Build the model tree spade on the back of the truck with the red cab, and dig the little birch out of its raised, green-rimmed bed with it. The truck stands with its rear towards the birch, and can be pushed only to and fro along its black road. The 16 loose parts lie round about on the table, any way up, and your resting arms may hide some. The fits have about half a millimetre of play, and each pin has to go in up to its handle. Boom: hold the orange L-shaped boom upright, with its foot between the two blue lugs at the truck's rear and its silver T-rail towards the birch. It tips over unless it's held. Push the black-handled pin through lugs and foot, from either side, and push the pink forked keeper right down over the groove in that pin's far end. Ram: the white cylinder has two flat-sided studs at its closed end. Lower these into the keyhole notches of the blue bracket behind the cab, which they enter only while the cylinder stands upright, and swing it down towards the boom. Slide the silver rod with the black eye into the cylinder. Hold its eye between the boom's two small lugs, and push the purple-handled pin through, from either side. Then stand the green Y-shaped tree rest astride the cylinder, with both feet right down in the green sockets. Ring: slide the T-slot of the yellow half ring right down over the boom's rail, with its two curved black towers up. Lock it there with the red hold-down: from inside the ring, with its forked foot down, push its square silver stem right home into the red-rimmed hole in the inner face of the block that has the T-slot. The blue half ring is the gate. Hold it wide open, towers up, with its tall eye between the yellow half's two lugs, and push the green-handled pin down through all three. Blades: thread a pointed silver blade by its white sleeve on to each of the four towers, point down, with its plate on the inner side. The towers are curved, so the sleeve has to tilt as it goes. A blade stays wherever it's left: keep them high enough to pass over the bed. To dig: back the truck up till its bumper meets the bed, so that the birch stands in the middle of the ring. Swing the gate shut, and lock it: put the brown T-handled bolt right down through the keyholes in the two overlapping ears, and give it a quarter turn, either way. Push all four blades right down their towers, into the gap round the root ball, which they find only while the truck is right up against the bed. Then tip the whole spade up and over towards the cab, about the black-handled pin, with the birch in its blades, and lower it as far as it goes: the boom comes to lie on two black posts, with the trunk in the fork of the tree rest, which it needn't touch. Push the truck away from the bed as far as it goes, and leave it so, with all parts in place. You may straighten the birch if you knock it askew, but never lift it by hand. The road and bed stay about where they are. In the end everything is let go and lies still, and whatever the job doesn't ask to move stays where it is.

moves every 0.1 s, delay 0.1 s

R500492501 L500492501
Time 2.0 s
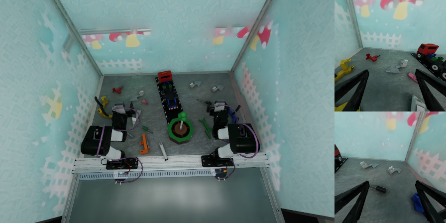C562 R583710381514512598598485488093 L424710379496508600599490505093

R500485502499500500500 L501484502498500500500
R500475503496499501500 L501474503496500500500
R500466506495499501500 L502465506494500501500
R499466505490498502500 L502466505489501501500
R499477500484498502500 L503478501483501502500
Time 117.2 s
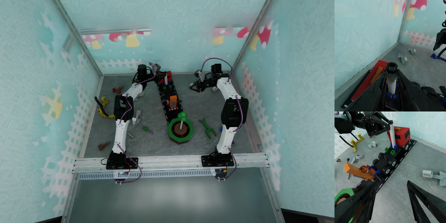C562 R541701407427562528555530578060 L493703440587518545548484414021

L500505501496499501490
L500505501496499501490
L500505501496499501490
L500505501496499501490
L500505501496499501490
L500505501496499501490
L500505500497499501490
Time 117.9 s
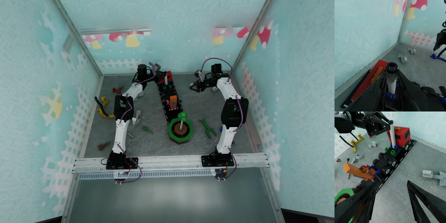C562 R541701407427562528555530578060 L493703440587519545548484414021

L500505500
L500505500
L500505500
L500504500
L500505500
L500505500
L500505500
L500505500
L500504500
L500505500
L500504500
L500504500
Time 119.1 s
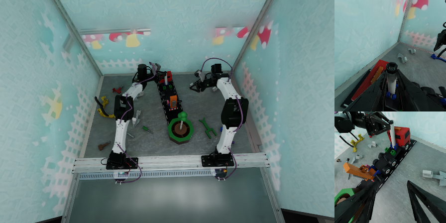C562 R541701407427562528555530578060 L493703440587519545548483414021

L500504500
L500504499
L500504500
R502496500499504498500 L500498500501500500490
R505492500498508495500 L500492501503500500490
R510484500497515492500 L500490501504500499490
R514476499497521489500 L500488501505500499490
R519465496498525489500 L500488501505500499520
R524461493498528489500 L501488501505500499520
R529465490496530491500 L500488501505500499519
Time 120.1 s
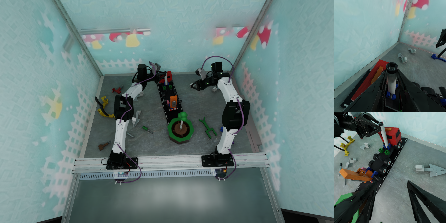C562 R544696408438569538570527566060 L493704440587520545548482414030

R532471488495532492500 L501483501506500499500
R534476486494532494500 L495476498508500498500
R535477484495533495500 L489475495508500498500
R537477481496533497500 L481474491508500499500
R539477479497533498500 L473472487507500499500
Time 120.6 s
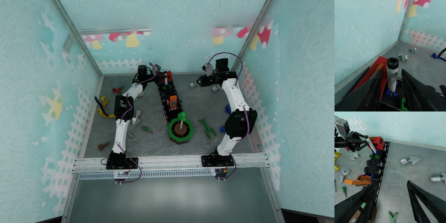C562 R552685405457574552588523541060 L493706440587521545549481415040

R541478477498534500500 L464467483504499499500
R542479477498534501500 L460460480502499498500
R545482475499535502500 L464457477497496498500
R548483475499535502500 L471453476493494497500
R549487472499535503500 L480452475491492497500
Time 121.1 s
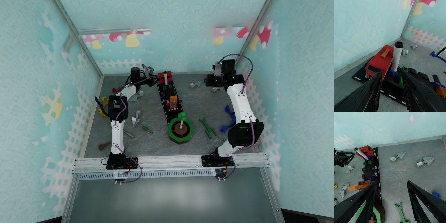C562 R562676397476574563597524509060 L480708435584526547553474419040

R548487471499534503500 L484449477491490497500
R548491469500534504500 L485451478490488498500
R548493468500534505500 L485457478489487498500
R547497466500534505500 L485463476488486498500
R547498465500534505500 L484468475488485499500
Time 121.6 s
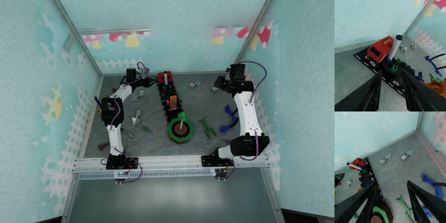C562 R577671386496573568591531472060 L473706425577540549564453439040

R546502464499534506500 L484470474488485499505
R546505462499534506500 L484469475489485500505
R545510461498533506500 L484470474490484500505
R543513460498532506500 L484471473490484500500
R533511469498525504500 L489471481495488500500
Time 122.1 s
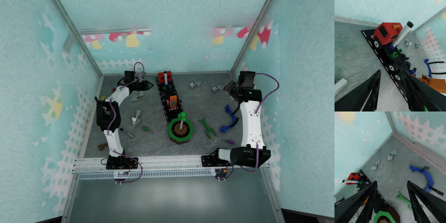C562 R591671374513574566572538442060 L467708414567556549574441467045

R531513469497524504500 L488472481496488500500
R531515468497524505500 L488474480496488500500
R528516471496521504500 L489475482498490500500
R528518467495523504500 L489473480498489500500
R527520466495523505500 L488473479498488501500
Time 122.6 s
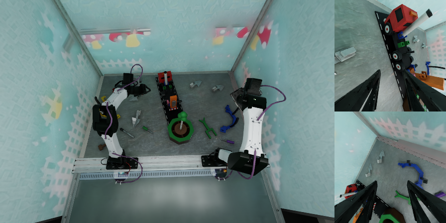C562 R600676364523577559552542425060 L462710404557568545579439491045

R525520469495521504500 L489475481499489501500
R526524466493521505500 L488476479498488501506
R523525465493521506500 L487478478498487502506
R521524467493519505500 L488479479498489502500
R519528465492519507500 L487481476498488502500
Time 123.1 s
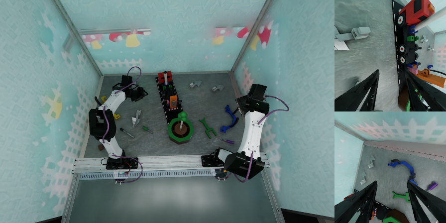C562 R607683354528582549530541414060 L457712394548577541581443513051

R516529464491518508500 L487481475497488503500
R514528467492517508500 L489483477498489502500
R511531465490516510500 L487483475498488503505
R508532465490516512500 L486485472497487504505
R507528468491514511500 L488486475498488504500
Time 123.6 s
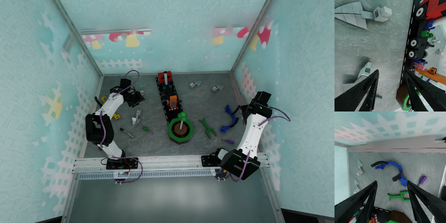C562 R613692343528589536509535407060 L451713383538586535581451533054

R504532466490514513500 L487487472498488505500
R501534466489513515500 L486489470497487505500
R500533469489511514500 L487490473498488504500
R497533469489511516500 L485490472498488505500
R495532470490510517500 L484491471498487506500
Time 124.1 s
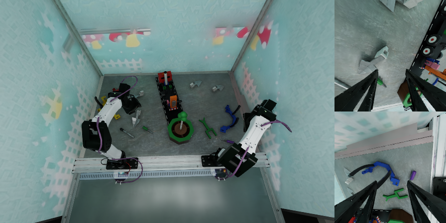C562 R615701334520595525490527404060 L446715371527592527578462550055

R494529471491509516500 L485492473499488506500
R491530471491508517500 L484493470498488507505
R488529472491506518500 L483494469498487508505
R488526474492505518500 L484496470498488507500
R487525475493504518500 L482497467498488508500
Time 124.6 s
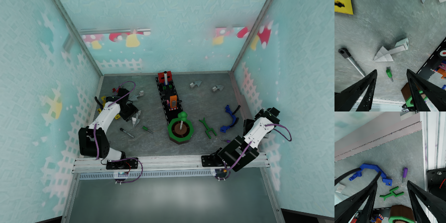C562 R615710326506599516474517405060 L440716358516597518572476565059

R486523478494503518500 L481498467498488509500
R485520480495502516500 L483498471499489509500
R485518483495501516500 L483498473500489509500
R485516484496500514500 L485499477501490508500
R486514486496500513500 L486500480501491507500
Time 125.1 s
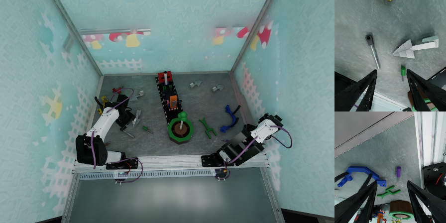C562 R613718320489599512466508406060 L434719343503600508563492577060

R487511487496500510500 L490498488503494505500
R488509489497500508500 L492498492504496505500
R488508490497500507500 L493499494505497504500
R489508490497500507500 L493499494505497504500
R490508490497500507500 L494498496505497503500
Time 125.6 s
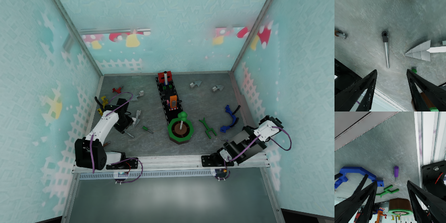C562 R611721319482598512465505407060 L430721336496600502557501582060

R491508491497500506500 L494498498506497503500
R491507491497500505500 L496497501506498503500
R492505492497500505500 L496499501506499502500
R493504492497499504500 L496500502507499502500
R494503492497499504500 L497502502507500502500
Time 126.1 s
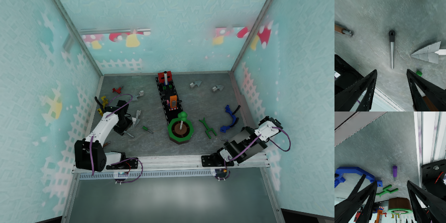C562 R610722318480597511464504407060 L429722333494600500555504584060

R494503492497500504500 L497500504507500502500
R494503492497500504500 L499497509509500501500
R494503493497500504500 L499495511509500501500
R494503493497500504500 L500495511509500500500
R494503493497500504500 L500495511509500500500
R494503493497500503500 L500495511509500500500
R494503493497500503500 L500495511509500500500
R495503493497500503500 L500495511509501500500
R495503493497500503500 L500495511509501500500
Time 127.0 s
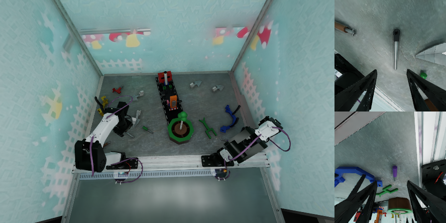C562 R610722318479597511465503406060 L428723331492600498554506584060

R495503493497500503500 L500496510508501500500
R495503493497500503500 L500497509507501500500
R495502493497500503500 L500498508507501501500
R495502493498500503500 L500498508507501501500
R495501494498500502500 L500498508507501500500
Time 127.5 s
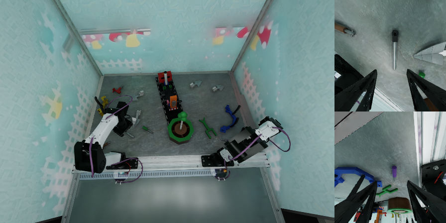C562 R610723318479597511465503407060 L428723332493600500554504584060

R496501495 L500497508506501500500
R496500496 L500497508506501500500
R496500496 L500497508506501500500
R496500496 L500497509506501500500
R496500496 L500497509506501500500
R496500496 L500497509506501500500
R497499496 L501497509506501500500
R497499497 L501497509506501500500
R498499497 L500497508506501500500
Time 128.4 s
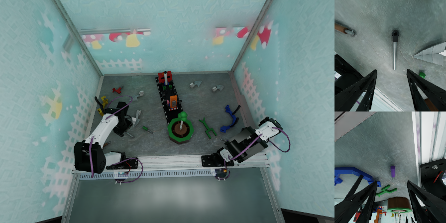C562 R609723317477597510464501407060 L428723331492600500554504584060

R499499498 L500497507506501500500
R499499498 L500497506505501500500
R499499498 L500497506505501500500
R499499498 L500498505504501500500
R499499498 L500498505504501500500
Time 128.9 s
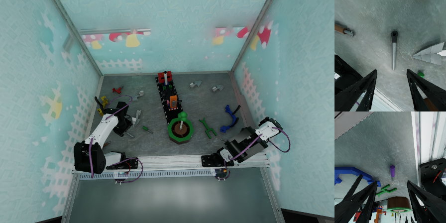C562 R609723317477597510464501407060 L428722332492600501554503584060

R499499498 L500498505504500500500
L500498505504501500500
L500498505504501500500
L500498505504501500500
L500498505504501500500
L500498505504501500500
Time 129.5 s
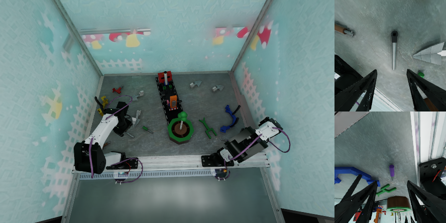C562 R609723316476597510464501407060 L428722332492600501554503584060

L500498505504500500500
L500499504
L500500502
hold
hold
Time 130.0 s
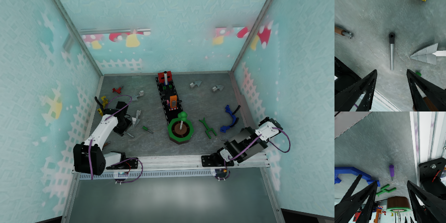C562 R609723316477597510464501407060 L428722333493600505554500584060

hold
R499510501500499500493 L499511501500501500492
R497520501500498500493 L499521501500501500492
R496528502500497499482 L499529502501501500478
R500529505501497498487 L499529505501501500483
R504523508502497497492 L500522508502501500489
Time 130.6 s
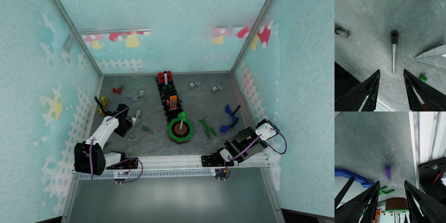C562 R606728315474596508465498406045 L428728332492600504554501584042

R506520509502497496500 L500518510
R505517509502498497500 L500515509
R504514508501498497500 L499512506
R504513507 L499511504
R503512507 L499510504
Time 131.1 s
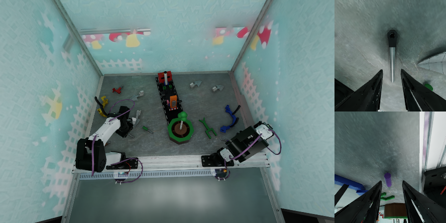C562 R606734315475597508466499406041 L428734333493600505554499584036

R502513506 L498511503
R501513506 L498512502
R502513507 L498512502
R502511507 L498510502
R503508506 L498507503
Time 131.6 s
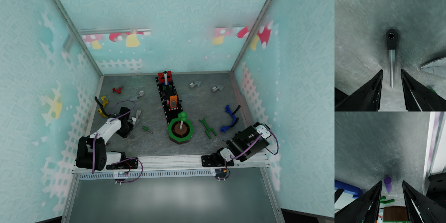C562 R605737315476597508468500405041 L428737334493600506555499584036

R503505506 L498504502
R503504505 L498502502
R502504505 L498502501
R502504505 L498502500
R502504505 L498502500
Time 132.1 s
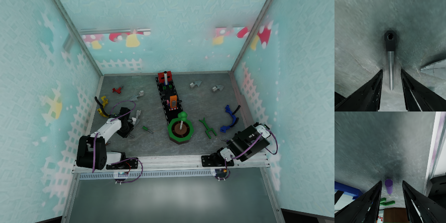C562 R605738316477597508468500405041 L428738334493600506555499584036

R501504504 L498502500
R501503504 L498502500
R501503504 L499502500
R501503504 L499502500
R501503504
R501503504
R501503504
R501503504
R501503504
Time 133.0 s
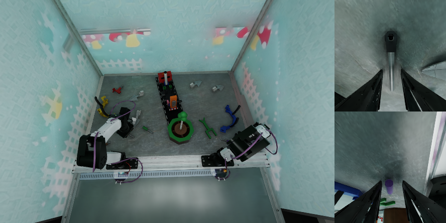C562 R606738316477597508468500405041 L428739334493600506555499584036

R501502503
R501501502
hold
hold
R501501501501500500460 L500500500500500499464
